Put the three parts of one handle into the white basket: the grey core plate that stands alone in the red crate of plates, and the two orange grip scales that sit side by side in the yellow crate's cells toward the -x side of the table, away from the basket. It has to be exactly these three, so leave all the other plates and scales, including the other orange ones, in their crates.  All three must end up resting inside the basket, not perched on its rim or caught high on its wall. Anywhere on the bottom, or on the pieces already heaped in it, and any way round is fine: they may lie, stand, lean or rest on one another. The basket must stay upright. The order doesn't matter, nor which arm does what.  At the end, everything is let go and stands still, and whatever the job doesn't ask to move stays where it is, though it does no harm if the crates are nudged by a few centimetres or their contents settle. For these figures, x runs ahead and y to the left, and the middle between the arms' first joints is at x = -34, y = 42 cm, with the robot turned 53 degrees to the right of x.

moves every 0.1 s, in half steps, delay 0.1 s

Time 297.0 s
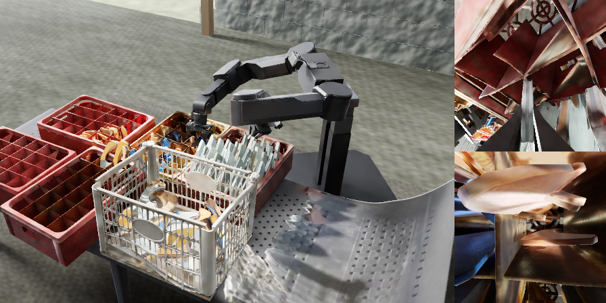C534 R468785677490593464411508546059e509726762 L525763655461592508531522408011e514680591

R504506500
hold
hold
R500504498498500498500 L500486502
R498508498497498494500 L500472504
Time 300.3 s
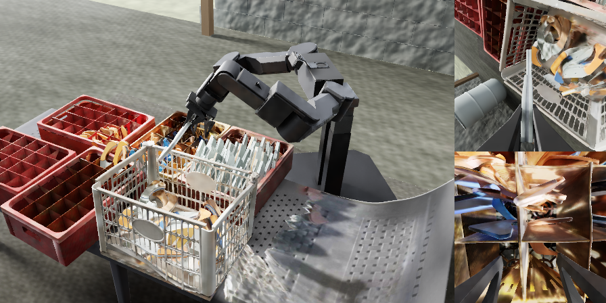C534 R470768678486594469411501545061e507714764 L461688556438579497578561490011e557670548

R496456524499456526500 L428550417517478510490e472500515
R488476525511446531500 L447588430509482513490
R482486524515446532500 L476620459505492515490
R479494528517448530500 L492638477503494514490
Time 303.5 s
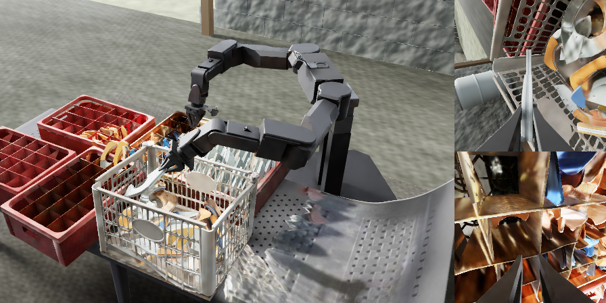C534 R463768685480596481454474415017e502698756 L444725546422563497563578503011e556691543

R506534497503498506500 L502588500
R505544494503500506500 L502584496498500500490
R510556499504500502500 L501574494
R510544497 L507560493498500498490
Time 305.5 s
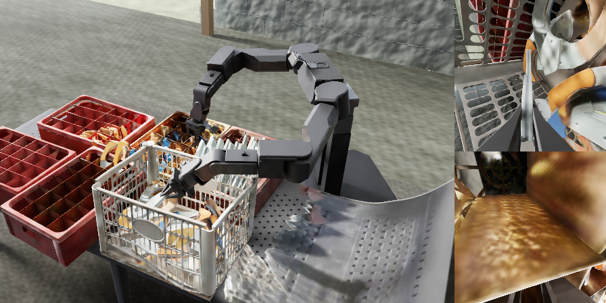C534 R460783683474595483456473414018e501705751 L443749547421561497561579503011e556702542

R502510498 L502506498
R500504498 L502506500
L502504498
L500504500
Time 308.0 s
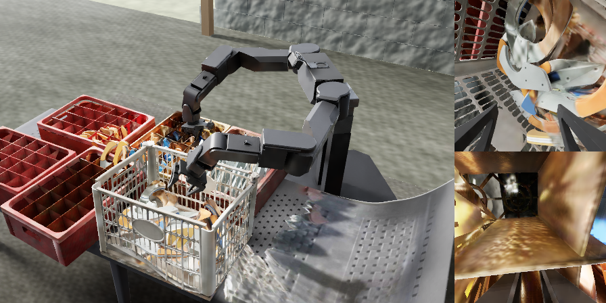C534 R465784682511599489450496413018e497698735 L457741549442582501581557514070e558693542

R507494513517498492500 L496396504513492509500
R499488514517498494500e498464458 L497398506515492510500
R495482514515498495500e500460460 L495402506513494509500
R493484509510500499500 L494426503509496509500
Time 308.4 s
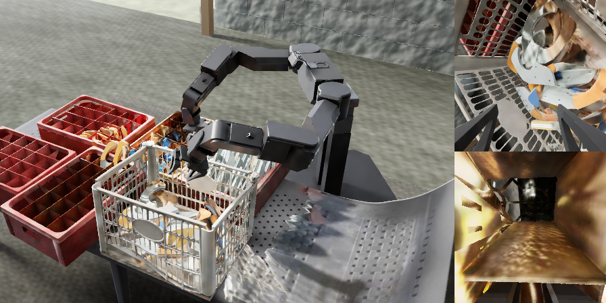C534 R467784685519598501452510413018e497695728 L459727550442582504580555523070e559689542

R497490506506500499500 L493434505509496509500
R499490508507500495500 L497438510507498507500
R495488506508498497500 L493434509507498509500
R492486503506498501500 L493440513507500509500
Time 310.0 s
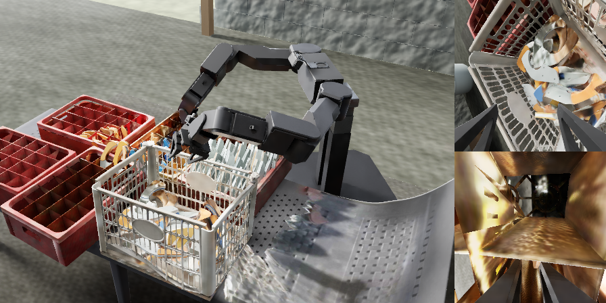C534 R468782687524596511455521413018e497690718 L460712550441580507578554532070e559684542

L495480510501502506500
L497490508
L500494502
L500496502
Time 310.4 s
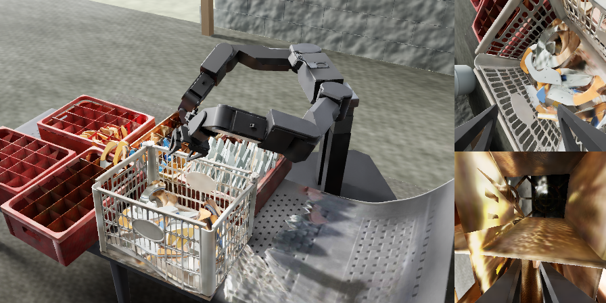C534 R468782687524596511455521413018e497690718 L459711551440579508577555532070e559683543

hold
hold
hold
hold
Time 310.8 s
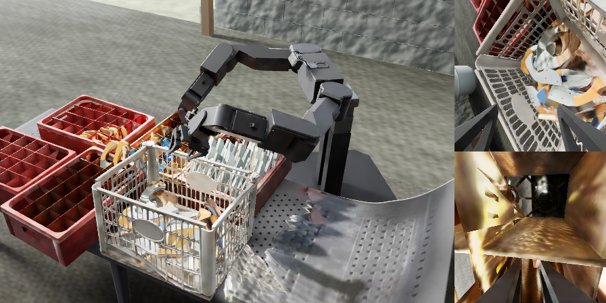C534 R468782687524596511455521413018e497690718 L459710551439579508577556531070e559683542

hold
R504498504504498496482 L500500500500500500470
R505496509511498495482 L500500498500500500470
R499496506510498499500 L500500500500500500484
hold
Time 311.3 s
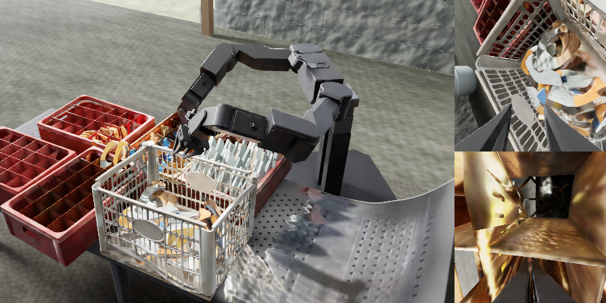C534 R468781687527595514456525414003e497689716 L459710551439579509577556531038e559683542

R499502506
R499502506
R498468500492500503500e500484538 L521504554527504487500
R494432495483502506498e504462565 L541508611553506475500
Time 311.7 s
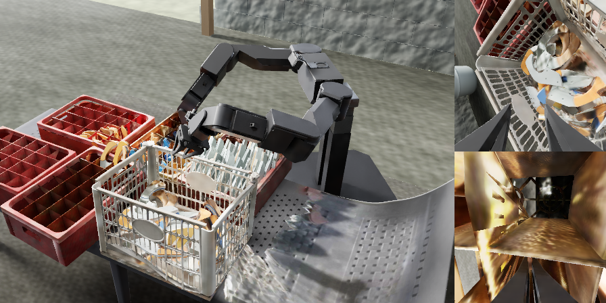C534 R468780687526595515456525414003e498686718 L461708559442578521579549537039e559683542

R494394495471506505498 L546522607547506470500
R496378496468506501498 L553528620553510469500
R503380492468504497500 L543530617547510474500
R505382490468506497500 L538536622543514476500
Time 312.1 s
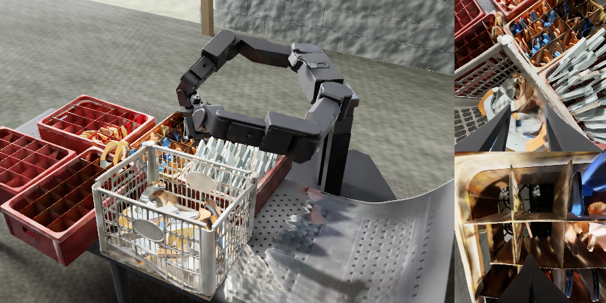C534 R466757687525597495451508413000e500677730 L469709583457573554587517546039e559683543

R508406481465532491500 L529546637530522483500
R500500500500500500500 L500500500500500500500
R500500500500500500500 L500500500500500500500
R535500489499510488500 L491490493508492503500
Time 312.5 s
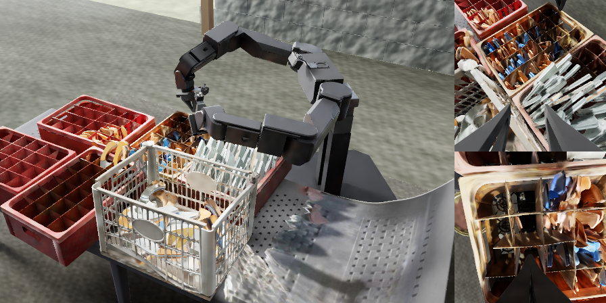C534 R468749687526596488443506418000e502672737 L471710595463567565590508543039e558685543

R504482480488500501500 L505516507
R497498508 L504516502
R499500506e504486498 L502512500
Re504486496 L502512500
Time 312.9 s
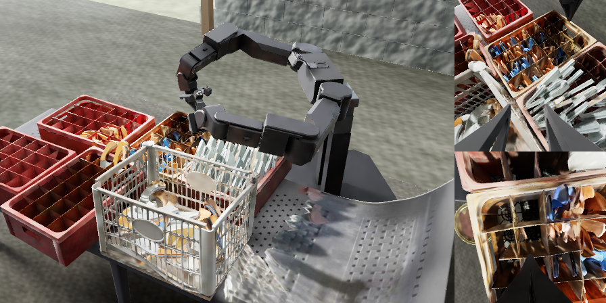C534 R469747683527595482443501418000e502673737 L471711596463566565590508543039e559684543

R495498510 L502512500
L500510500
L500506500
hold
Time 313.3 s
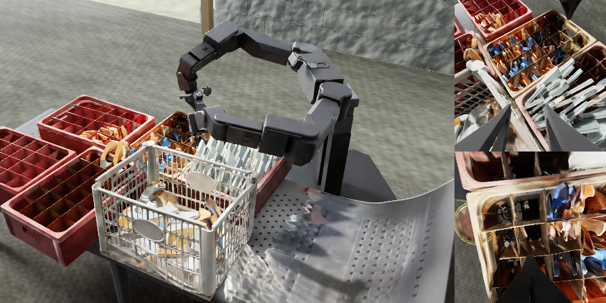C534 R468747685525595484443501418000e502671736 L471712596464567565590507542039e559685543

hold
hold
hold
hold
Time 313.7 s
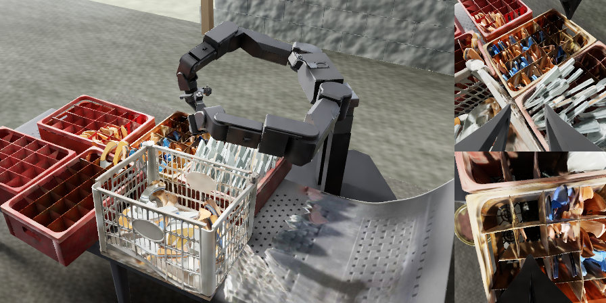C534 R469747684526595483443501418000e502671736 L471712596464567565590507542039e559685543

hold
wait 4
R496524502512490499517
R491552505522478500517
R492570497530472503513
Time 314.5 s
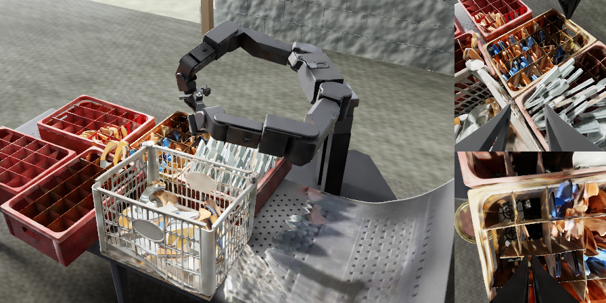C534 R466751687526596490447506415015e502671732 L471712596464567565590507542039e559685543

R501564488528472501500
R501544492518482500500
R500544498516486500500
R498542500516486500500
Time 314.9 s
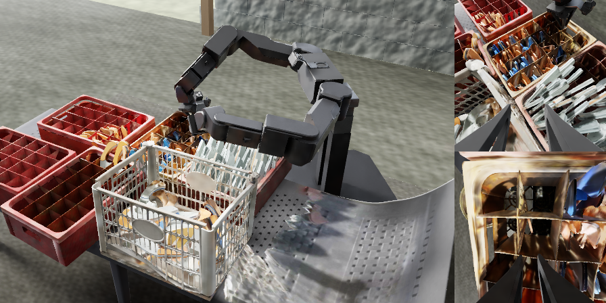C534 R465758687525597507459517410016e501673720 L471712596464567565590507542039e559685543

R503542492514486499500e489540471
R503538490512486499500e490542483
R514534481503492494500
R507524489504494500500
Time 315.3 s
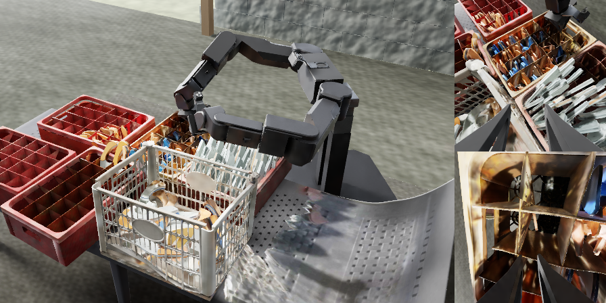C534 R464765689524596517465525409016e500677717 L471712596464567565590507542039e559685543

R508520485
R512524485
R514528485e492534503
R512524485e491532505
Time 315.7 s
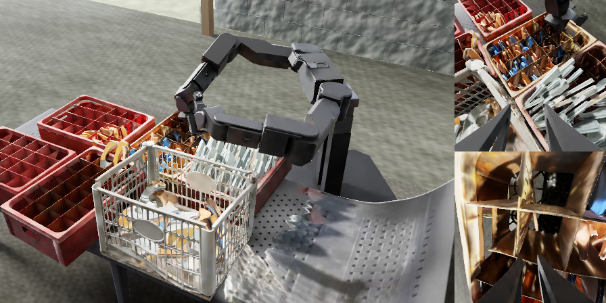C534 R463767689522596519466526410016e499680717 L471712596464567565590507542039e559685543

R516520483495498493500
R509512495
R506506497
R506506497
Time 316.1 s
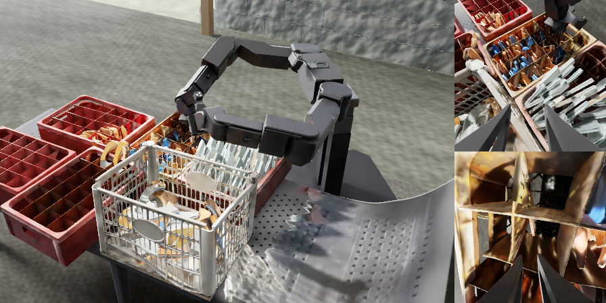C534 R465768687524596518467525409016e498682718 L471712596464567565590507542039e559685543

R507508495
R507508495
R506508497
R502506498
hold
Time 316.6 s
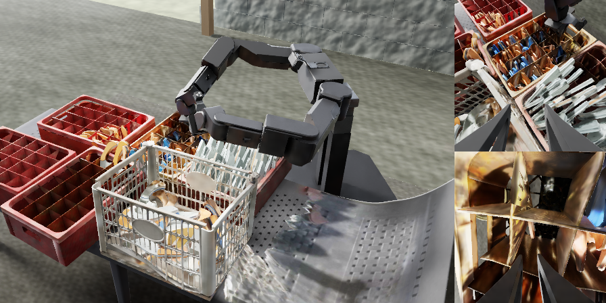C534 R465769687524596517467525409016e498683718 L471712596464567565590507542039e559685543

hold
hold
R507522495502498498500
R511540493504496496500
R513538493504498496500
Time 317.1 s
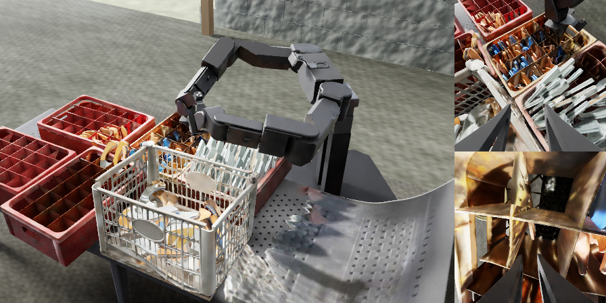C534 R466773687526595518468526409016e498685718 L471712596464567565590507542039e559685543

R509530493
R504522496500498498500
R508524499
R504516500
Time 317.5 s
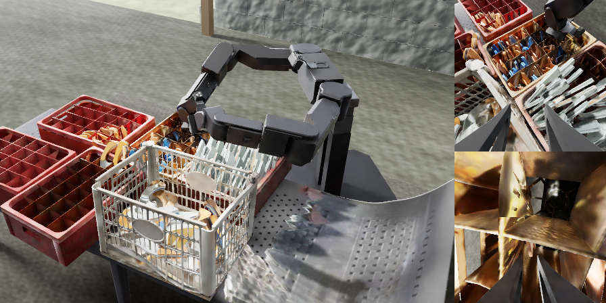C534 R468778687527594519469527409016e497689717 L471712596464567565590507542039e559685543

R504514500
R502512498e497520506
R506514499e497522508
R508514501
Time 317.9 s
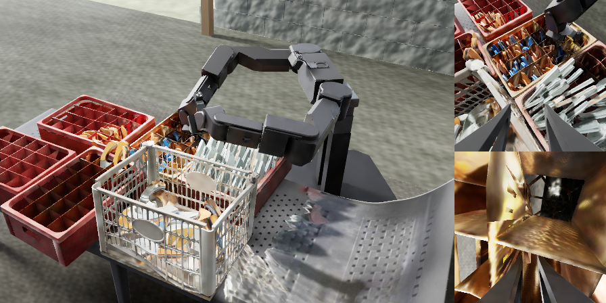C534 R468781687526595520470527409016e497692717 L471712596464567565590507542039e559685543

R505510507
R504512504
R506510503
R506506503
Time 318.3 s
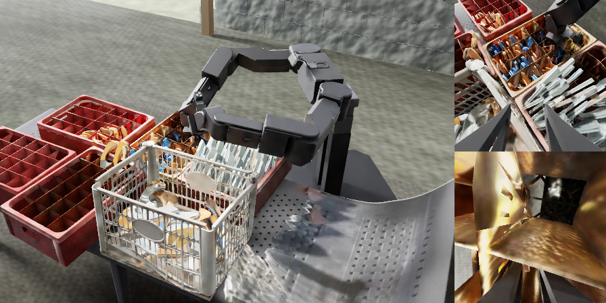C534 R469783687526594520470528409016e497694718 L471712596464567565590507542039e559685543

hold
hold
hold
hold
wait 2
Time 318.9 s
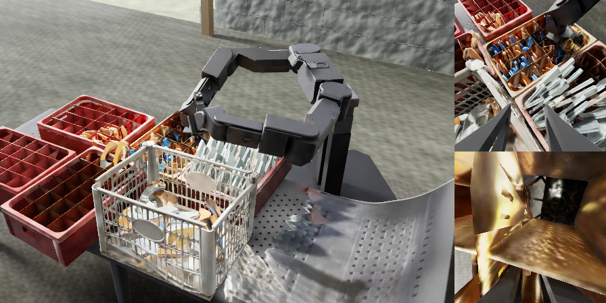C534 R469783688526594519469527409016e497695718 L471712596464567565590507542039e559685543

hold
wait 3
R500500500496500502483
R500502500492502503483
R502502500494502501500
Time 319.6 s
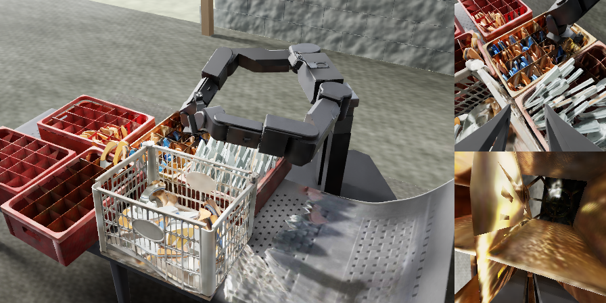C534 R469783687525595517469524408003e497695720 L471712596464567565590507542039e559685543

hold
hold
hold
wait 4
R500490498498500500498 L500500500500500500511
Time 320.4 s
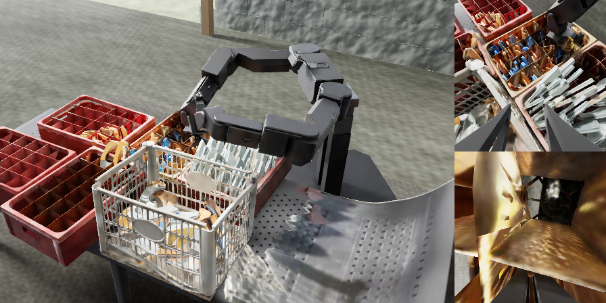C534 R469783687525596516468523408003e496695723 L471712596464567565590507542039e559685543

R498478496494502501498 L500500500500500500511
R494456495490502503498 L500498500500500500506
R495438491488502503498
R491414489485504505498
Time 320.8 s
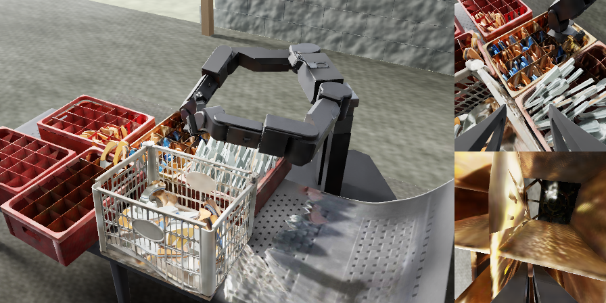C534 R469779688525596511466520408003e497692726 L471712596464567565590507542049e559685543

R489404487483504504498
R487396491482510502498e515424532
R486394495482516502497e519424530
R482386496480526502497
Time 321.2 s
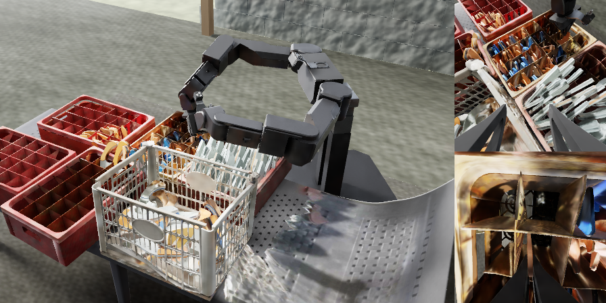C534 R469761686527596498459509409003e499683734 L471712596464567565590507542049e558685543

R484386494474534501497
R488402483466548495497 L499512554506512499500
R489416473461560486497e515488554 L499526610514522499500
R476428476461566486497 L501542651514532497500
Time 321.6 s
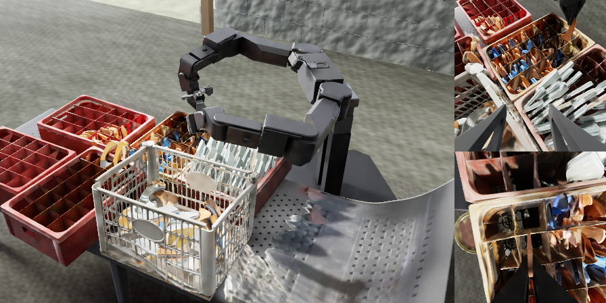C534 R473743679532589469435496424003e502676743 L470713603467562571592505539049e555686545

R469436491469574485497 L507544657512534497500
R468426503474576483497e545406535 L504534645512530499500
R479438512481566486497 L504532639514530499500e425550551
R505448490472560481497 L502536639514530499500e420560560
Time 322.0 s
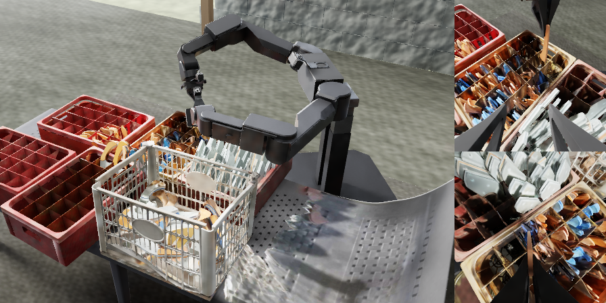C534 R468728673517571432405494470003e508667751 L471721633484556581598502518049e540692554

R519458488474554479497e536496582 L500536643516528498500
R520470496487526489497e521518568 L494532606510514499500
R518480498492502499497 L491528571
R501498492 L495530552
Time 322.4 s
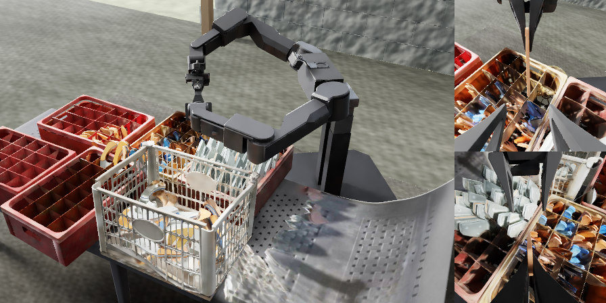C534 R470723673506562422400502494003e513666761 L471729656495550586600500506049e527701565

R501496494e497518512 L499532556
R496492496e497522514 L506524559
R496492498 L509516551500506500500
R493496505 L504506524
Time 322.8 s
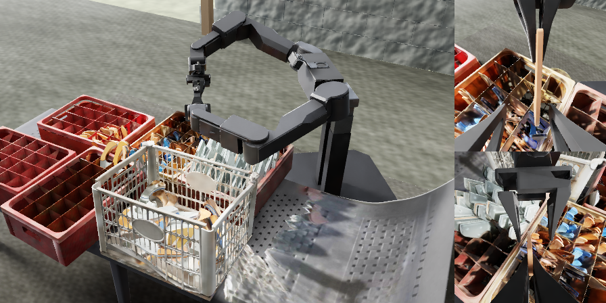C534 R471723671507561421400501493003e512668762 L470734664495551586600500506049e524704569

R493496505 L503502510e498514504
R496498504 L502502504e500514500
R498498502 L503500506
R498496500 L501500506
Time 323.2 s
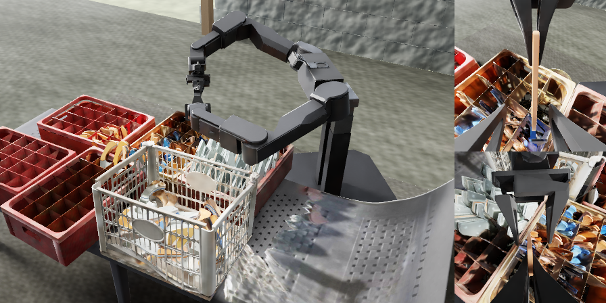C534 R471723672506562422400501494003e513668763 L470734665495550586600500506049e524706570

L501500506
L501500506
L502500502
hold
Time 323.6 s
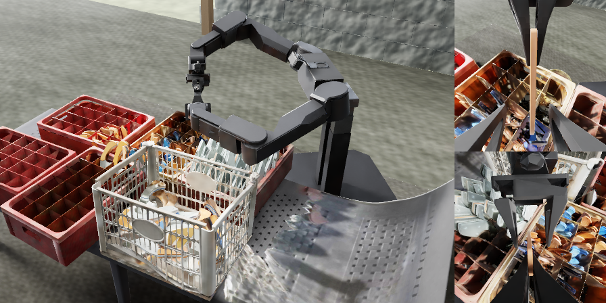C534 R471723672505562422400500493003e512670764 L470734666495550586600500506049e523706570

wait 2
Re497528514
Re493554525
Re491570529
Re493572525
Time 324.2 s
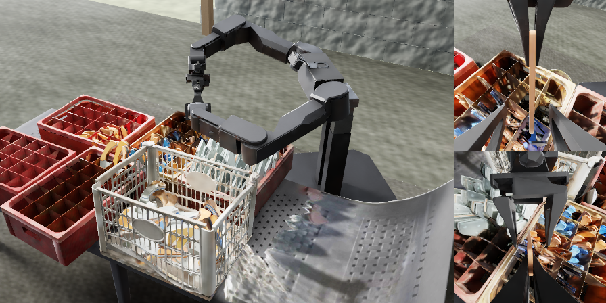C534 R470724672505563422400501493003e512676766 L470734666495550586600500506049e523706570

R500494496e494578523
Re494588523
R499502506e496596522
R499500508e496600518
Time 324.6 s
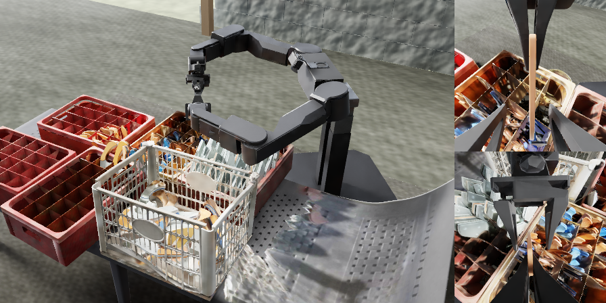C534 R471723671506562422400500493003e510688769 L470734666495550586600500506049e523706570

R499496506e497600510
R497500506e498600504
hold
hold
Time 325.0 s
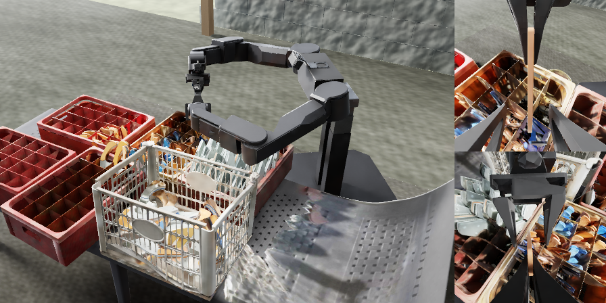C534 R470723672505561421400500493003e510699771 L470734666495550586600500506049e523706570

hold
R498502504
R500504504
hold
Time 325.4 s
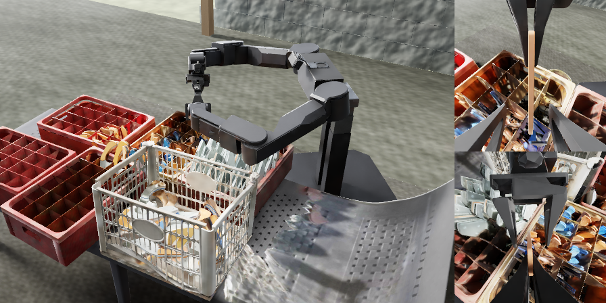C534 R470723672505562422400500494003e510703771 L470734666495550586600500506049e523706570

hold
hold
hold
hold
